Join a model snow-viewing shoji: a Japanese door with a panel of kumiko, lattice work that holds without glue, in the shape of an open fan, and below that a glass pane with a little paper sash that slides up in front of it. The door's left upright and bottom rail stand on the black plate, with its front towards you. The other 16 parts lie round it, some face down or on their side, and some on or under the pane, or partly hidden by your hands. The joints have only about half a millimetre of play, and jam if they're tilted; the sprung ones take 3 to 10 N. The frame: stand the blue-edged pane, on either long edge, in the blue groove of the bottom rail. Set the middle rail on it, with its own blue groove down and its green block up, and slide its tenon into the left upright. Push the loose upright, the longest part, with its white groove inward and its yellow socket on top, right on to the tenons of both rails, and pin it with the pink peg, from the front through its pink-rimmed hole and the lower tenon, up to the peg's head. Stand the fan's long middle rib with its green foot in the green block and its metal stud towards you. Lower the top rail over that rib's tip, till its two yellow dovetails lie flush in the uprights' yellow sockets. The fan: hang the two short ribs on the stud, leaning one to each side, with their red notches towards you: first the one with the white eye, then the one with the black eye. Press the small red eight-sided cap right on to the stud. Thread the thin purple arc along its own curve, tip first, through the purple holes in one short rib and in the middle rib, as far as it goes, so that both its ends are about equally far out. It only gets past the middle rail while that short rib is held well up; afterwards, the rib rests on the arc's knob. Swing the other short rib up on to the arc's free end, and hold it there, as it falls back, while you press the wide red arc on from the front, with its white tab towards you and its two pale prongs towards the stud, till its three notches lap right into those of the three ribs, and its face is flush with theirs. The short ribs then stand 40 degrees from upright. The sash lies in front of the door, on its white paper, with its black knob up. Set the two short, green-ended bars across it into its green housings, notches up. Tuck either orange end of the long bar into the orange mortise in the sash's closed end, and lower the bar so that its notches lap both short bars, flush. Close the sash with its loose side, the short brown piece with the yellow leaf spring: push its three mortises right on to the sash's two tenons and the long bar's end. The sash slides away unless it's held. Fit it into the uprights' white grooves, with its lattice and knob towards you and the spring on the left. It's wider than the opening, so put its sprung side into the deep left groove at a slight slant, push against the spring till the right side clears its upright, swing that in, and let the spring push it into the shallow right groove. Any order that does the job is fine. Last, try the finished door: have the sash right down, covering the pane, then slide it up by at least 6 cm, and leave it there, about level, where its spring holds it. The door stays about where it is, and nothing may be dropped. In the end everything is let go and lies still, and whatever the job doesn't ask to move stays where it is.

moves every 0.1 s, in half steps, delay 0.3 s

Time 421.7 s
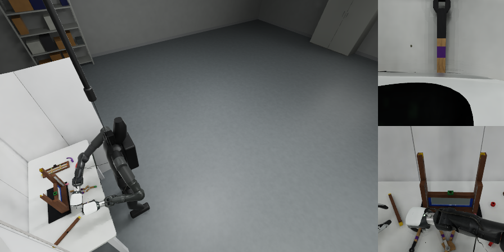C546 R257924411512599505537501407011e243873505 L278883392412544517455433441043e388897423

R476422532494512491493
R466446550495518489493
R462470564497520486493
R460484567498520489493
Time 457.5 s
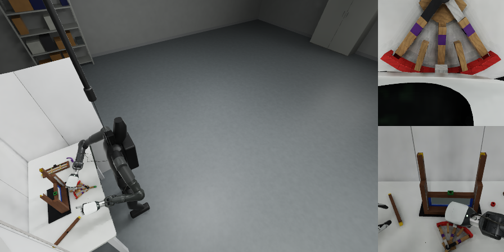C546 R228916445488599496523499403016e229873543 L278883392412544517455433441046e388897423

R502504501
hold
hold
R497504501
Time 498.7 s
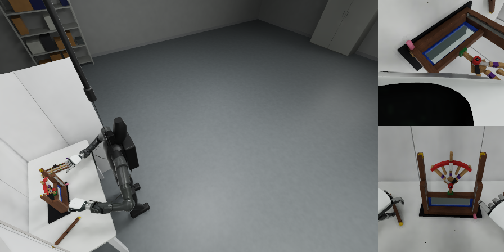C546 R219880473463559429525432431037e256892581 L264889391443581487419447527047e376874392

R488520547485512468506 L501530469467502480495
R488518543485510468507 L501532474469504482500
R488514540485510468506 L502538479470504480500e481472482
R485512536485510468506 L498536477469502482500e476472482
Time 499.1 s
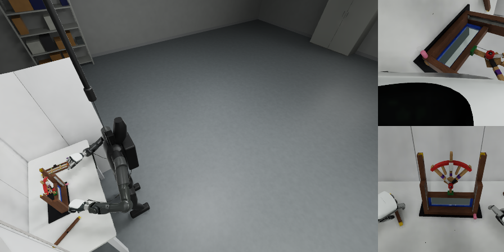C546 R217886483472561426504424435039e265895586 L265896388454584471414466538044e373868388

R485510533485510468505e542516502 L493528474467500485500
R484504530484510470505e540518498 L484520470466498489500
R485502529481510471500 L476520472466496494500
R484498523481508471500 L468534479474498499500
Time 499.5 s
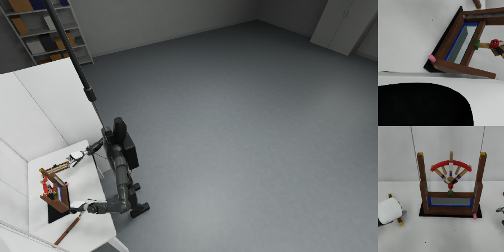C546 R215889489481560422483420443042e271897588 L266906384465582455412488546043e370865386

R485496519481506471500 L467544485483500503500e464526507
R489494512487504484500 L477534492492498502500e475516505
R488490511487504484500 L488512499
R485488512481504475500 L490496501
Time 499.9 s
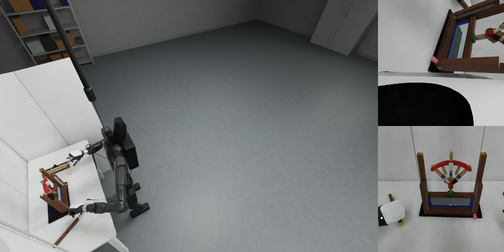C546 R213889493490553416463419454043e276899588 L262912378469572438411500545043e365867386

R483484515477506473500e518516483 L494494498
R484484516477504473500e521516483 L496494499
R487484523476504474500 L496496499
R489484527480506479500 L496496499
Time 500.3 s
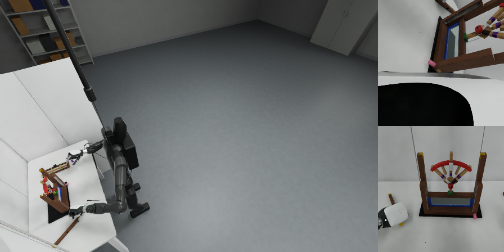C546 R210888495495545411450421464043e278900587 L261914378469572437411501545043e363868386

R493490522486506486500 L497496501
R496494517490504491500
R496496517491504492500
R495496518493504493500
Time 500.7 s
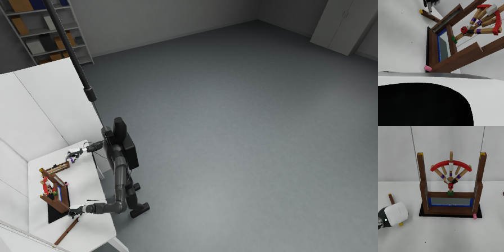C546 R209885499499533406438426475043e281902586 L261914378469571437411501545043e363868386

R495496518492504494500
R495498518493504496500e518506495
R496498517493504496500
R498498511496504495500
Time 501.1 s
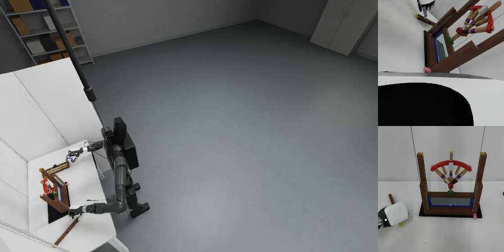C546 R208885502499529404434428479043e283902586 L261914378469571437411501545043e363868386

R497498505
R498498503
R498498503
R499498502
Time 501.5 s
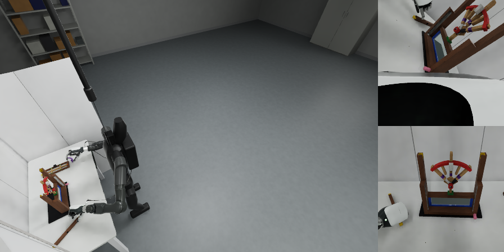C546 R208885503498527404433429481043e285903586 L261914378469571437411501545043e363868386

R496496502
R497498501
hold
hold
hold
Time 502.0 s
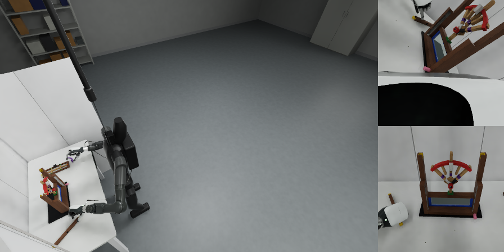C546 R208885504498527404432429482043e285903586 L261914378469571437411501545043e363868386

L498514496
L496526492
L494532494
L497530498
L496518502
L499516502
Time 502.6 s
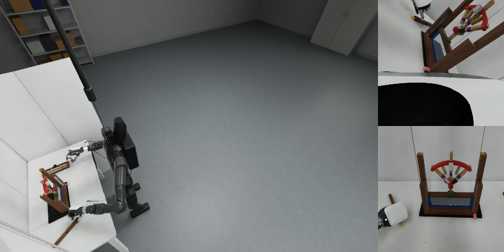C546 R208885504498526404432429482043e285903586 L260916376469570436410501544043e362869387

L500518500
L500520500
L498520499503500499486
L495518497502502501486
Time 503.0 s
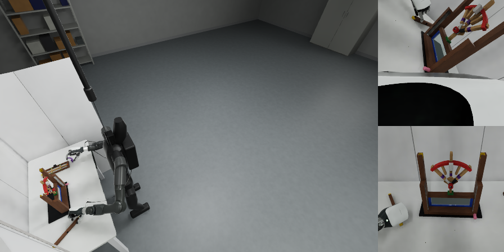C546 R208885504498526404432429482043e285903586 L259918376468570436410500544043e361871387

L497514498500502500495
L500510500
L501504503
L501504503
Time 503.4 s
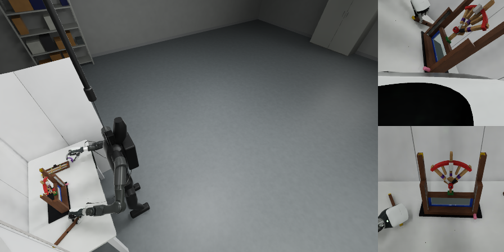C546 R208885504498526404432429482043e285903586 L258921375468570436411500545029e360872388

L501504503
L501504503503500499472
L501504503503500499472
L502504501500500500487
L500502500500500500487
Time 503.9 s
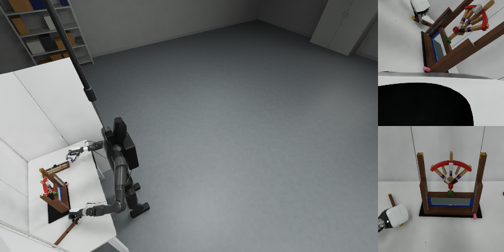C546 R208885504498526404432429482043e285903586 L258921375468570436411500545017e360872388

L499502502501500498487
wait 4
L502488501
L502472504
L499438504498504499490
L496408502494508501490
L483378503485518504490
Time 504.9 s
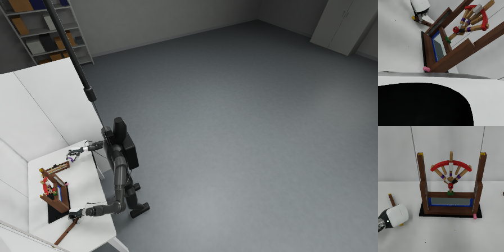C546 R208885504498526404432429482043e285903586 L258921376469572438411500545017e360870387

L477370506479528505490
L477368506475530505490
L479368503472528505490e491398467
L480368501470526509490e493394471
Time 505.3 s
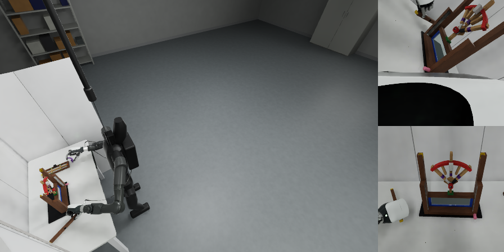C546 R208885504498526404432429482043e285903586 L257906380463570439417504555017e360861383

L480360494465524513490
L479356488464520517490
L481362492466518518490
L482370495466516518490e502420494
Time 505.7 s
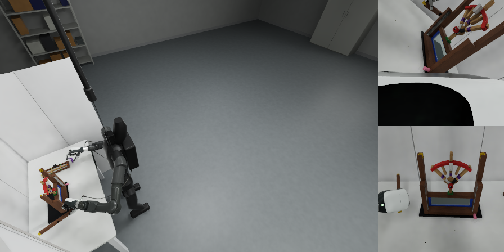C546 R208885504498526404432429482043e285903586 L254885382450559436428512568017e358847379

L482372495468516519490e501418496
L478368493465514523490
L475364490466512525490
L475376498468514526490
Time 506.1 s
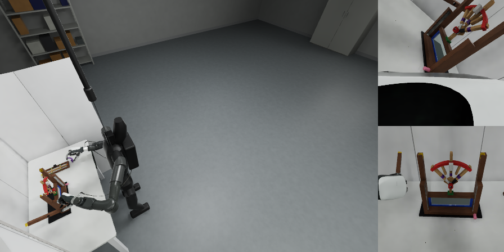C546 R208885504498526404432429482043e285903586 L251866382438541434436521574017e358835377

L475384505470516526490
L476394508472514524490e493452503
L475398512472514524490e489452505
L474398517470516523490
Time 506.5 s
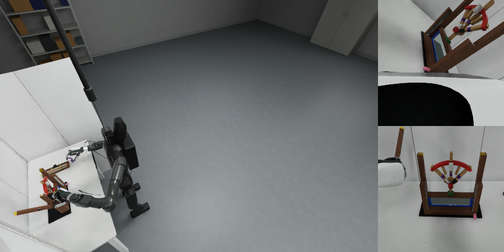C546 R208885504498526404432429482043e285903586 L246846382426518435440528575017e357827377

L475400519470518523490
L474412524469518520490
L474424528471518519490
L472432534472520517490
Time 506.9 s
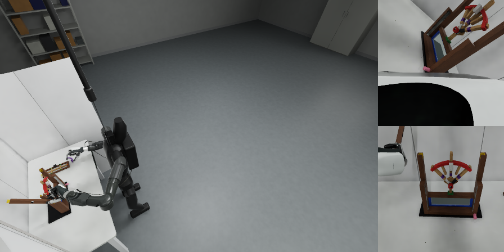C546 R208885504498526404432429482043e285903586 L241831384419496442444535575017e354821378

L473440537470520516490
L474450538469520513490
L473458540469522510490
L473466540471522507490
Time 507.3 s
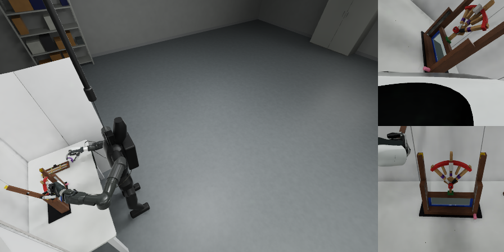C546 R208885504498526404432429482043e285903586 L236821389413478455450546573017e349818378

L473472540469520506490
L475480541468520505490
L475486541469520503490
L474492538468518500490
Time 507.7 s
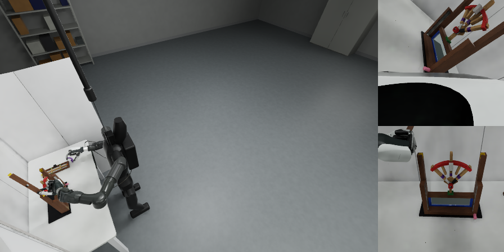C546 R208885504498526404432429482043e285903586 L231817396409468473459560569017e343816379

L475496536468518498490
L477500535469518496490
L478502533469518496490
L478506529467516495490
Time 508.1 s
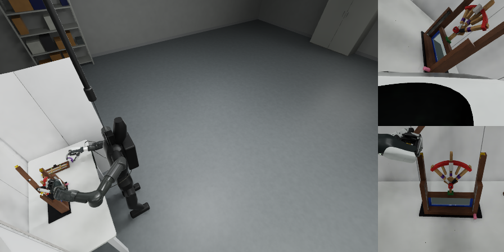C546 R208885504498526404432429482043e285903586 L227819402406467491468575559017e337813381

L478510526467516495490
L480510523467514492490
L480514518468512490490
L481512514468512490490
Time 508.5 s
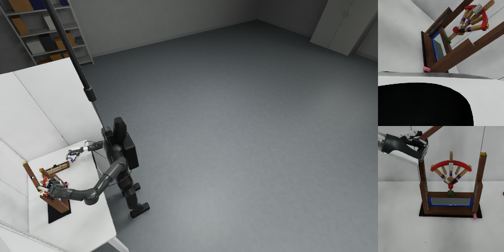C546 R208885504498526404432429482043e285903586 L223823406404473508479587543017e330810384

L483512510468512490490e470450530
L489502509479508495490e483450525
L491492506481506497490
L489488505481506497490
